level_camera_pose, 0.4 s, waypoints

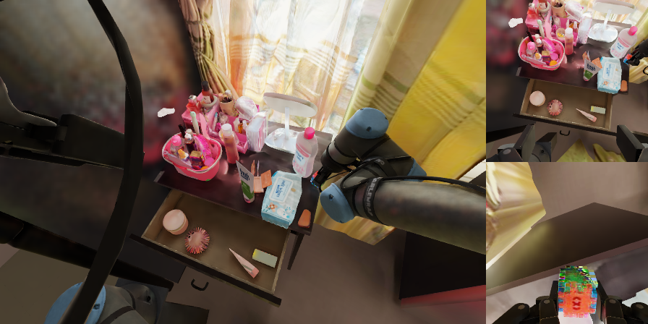R 200 668 397, -13 98 12, -66 0 -75, 40. L -176 184 151, 9 91 42, 98 0 -20, 88. Camera 696, -8 81 59, 100 10 0
R550667349487598512434500425040 L456546288509591542598500480088

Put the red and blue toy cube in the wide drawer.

R550665349487598512434500425000 L456546288509591541598500480088
